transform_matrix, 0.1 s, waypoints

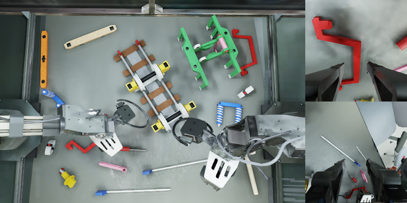R -103 -149 214, -45 21 -87, -71 50 49, 42. L -28 171 33, -16 19 -97, -76 -65 0, 32. Camera -4 0 845, 13 -1 -99, 1 -100 1
right matrix: -0.537 -0.711 -0.454 -0.103 -0.840 0.502 0.207 -0.149 0.080 0.492 -0.867 0.214; gripper: 0.042
left matrix: 0.625 -0.763 -0.164 -0.028 -0.737 -0.647 0.195 0.171 -0.255 -0.001 -0.967 0.033; gripper: 0.032

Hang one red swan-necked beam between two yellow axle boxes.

right matrix: -0.537 -0.711 -0.454 -0.103 -0.840 0.502 0.207 -0.149 0.081 0.492 -0.867 0.214; gripper: 0.044
left matrix: 0.614 -0.771 -0.168 -0.030 -0.746 -0.637 0.196 0.172 -0.258 0.005 -0.966 0.021
